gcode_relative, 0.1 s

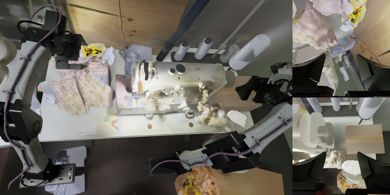R 272 -557 309, 83 -1 -55, -2 -100 -1, 87. L 475 130 215, 43 -21 -88, 90 -2 44, 87. Camera 3 -3 852, 38 -19 -90, -8 -98 17

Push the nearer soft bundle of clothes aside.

T1 G91 G1 X0.0 Y0.0 Z0.0 A0.0 B0.0 C0.0 S87.0
T2 G91 G1 X-1.8 Y-3.4 Z-4.3 A0.2 B1.3 C0.1 S87.0
